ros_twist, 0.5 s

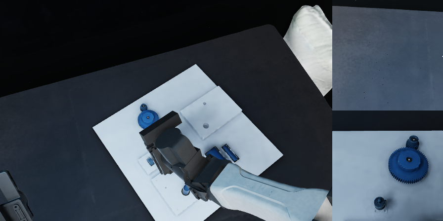R 377 -79 29, 73 19 -66, 25 -97 0, 28. L 330 251 208, 73 0 -69, 1 -100 1, 74. Camera 148 7 755, 42 -18 -89, -37 -93 1

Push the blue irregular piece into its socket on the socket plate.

right_twist: {linear: {x: -0.068, y: -0.033, z: 0.142}, angular: {x: 0.00, y: 0.00, z: 0.02}}
right_gripper: {position: 0.028}
left_twist: {linear: {x: 0.000, y: 0.000, z: 0.000}, angular: {x: 0.00, y: 0.00, z: 0.00}}
left_gripper: {position: 0.074}
